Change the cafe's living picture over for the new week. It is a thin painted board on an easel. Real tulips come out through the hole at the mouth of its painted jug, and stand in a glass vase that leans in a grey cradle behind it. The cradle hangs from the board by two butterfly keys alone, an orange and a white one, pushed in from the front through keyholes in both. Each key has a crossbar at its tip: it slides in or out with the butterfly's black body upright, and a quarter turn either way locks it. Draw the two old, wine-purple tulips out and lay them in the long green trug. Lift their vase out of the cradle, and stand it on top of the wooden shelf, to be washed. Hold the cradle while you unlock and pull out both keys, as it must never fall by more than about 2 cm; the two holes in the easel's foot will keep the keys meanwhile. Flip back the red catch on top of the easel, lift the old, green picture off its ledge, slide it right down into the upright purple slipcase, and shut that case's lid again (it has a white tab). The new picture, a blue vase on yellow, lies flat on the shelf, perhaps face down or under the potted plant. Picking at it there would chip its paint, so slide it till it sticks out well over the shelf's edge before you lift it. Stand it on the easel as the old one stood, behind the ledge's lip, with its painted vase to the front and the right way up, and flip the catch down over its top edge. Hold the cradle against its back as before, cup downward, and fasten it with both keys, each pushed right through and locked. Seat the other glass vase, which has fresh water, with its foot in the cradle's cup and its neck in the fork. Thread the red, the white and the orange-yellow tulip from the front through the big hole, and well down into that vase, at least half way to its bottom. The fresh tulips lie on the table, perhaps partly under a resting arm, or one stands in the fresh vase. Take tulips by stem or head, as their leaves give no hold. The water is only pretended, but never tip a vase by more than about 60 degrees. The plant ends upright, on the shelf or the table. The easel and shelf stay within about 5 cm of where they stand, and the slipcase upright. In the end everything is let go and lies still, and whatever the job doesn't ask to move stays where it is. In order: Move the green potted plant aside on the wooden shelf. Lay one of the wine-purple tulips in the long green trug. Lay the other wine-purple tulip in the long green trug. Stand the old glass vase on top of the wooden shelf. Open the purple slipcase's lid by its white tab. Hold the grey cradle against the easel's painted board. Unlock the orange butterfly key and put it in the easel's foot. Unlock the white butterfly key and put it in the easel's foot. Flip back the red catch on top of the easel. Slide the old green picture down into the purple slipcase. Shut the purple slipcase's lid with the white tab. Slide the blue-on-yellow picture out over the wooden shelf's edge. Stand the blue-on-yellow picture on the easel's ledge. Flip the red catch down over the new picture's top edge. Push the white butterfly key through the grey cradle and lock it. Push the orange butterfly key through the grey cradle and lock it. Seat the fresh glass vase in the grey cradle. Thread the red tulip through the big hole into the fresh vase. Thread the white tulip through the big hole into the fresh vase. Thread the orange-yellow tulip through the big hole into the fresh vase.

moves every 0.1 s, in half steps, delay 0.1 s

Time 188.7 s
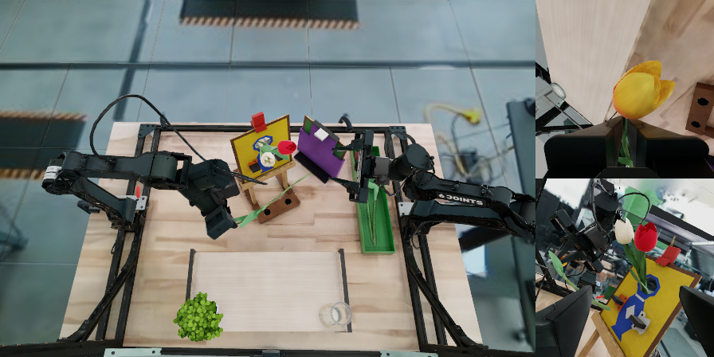C565 R542683345402479501510458590069 L482698309556576467470556577004

L551372464493472469497
L550372465486466467497
L548374467479460468497
L544374474467456467497
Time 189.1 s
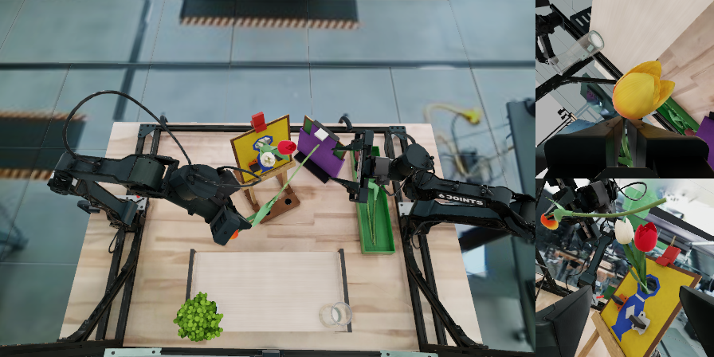C565 R542683345402479501510458590069 L492673302577560478467566567004

L539372483460452463497
L533386494451452465497
L524398502447452466497
L513412514444458469497
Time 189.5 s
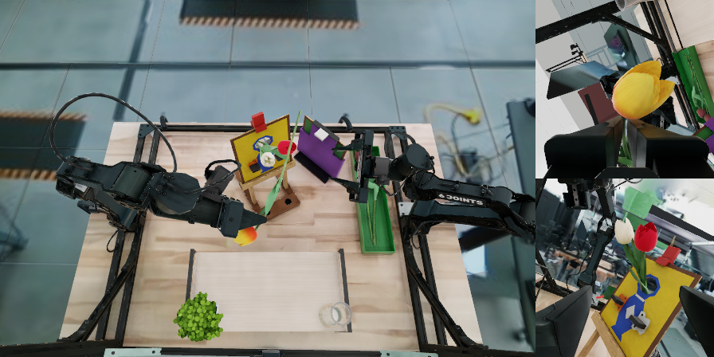C565 R542683345402479501510458590069 L500650299593535494469588535004

L509424521442460470497
L505432528442462468497
L500438533440464468497
L496446540438466467497
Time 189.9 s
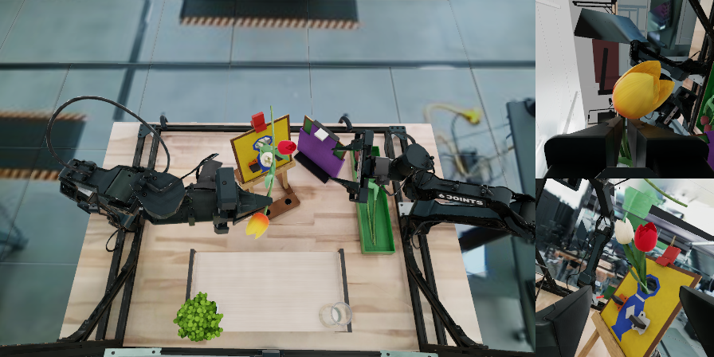C565 R542683345402479501510458590069 L502635303598515513486599491004

L492450546438468467497
L489458549439470466497
L485462550439470464497
L486468548443474465497
